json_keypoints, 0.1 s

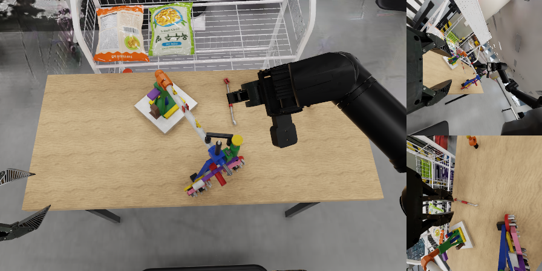R 571 -101 118, 41 27 -87, -33 94 14, 28. L 304 331 231, 49 -84 -23, -80 -34 -49, 68. Camera 157 10 846, 38 -2 -92, -3 -100 0
{"right": {"points": [521.0, -133.0, 222.5, 578.5, -123.1, 114.9, 562.9, -78.1, 121.4]}, "left": {"points": [244.8, 431.4, 257.8, 268.3, 315.5, 209.1, 339.4, 345.6, 252.2]}}

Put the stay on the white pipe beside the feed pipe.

{"right": {"points": [526.8, -119.5, 202.8, 584.5, -117.9, 94.8, 572.1, -71.0, 99.8]}, "left": {"points": [244.8, 431.5, 257.9, 268.1, 315.6, 209.0, 339.4, 345.6, 252.2]}}
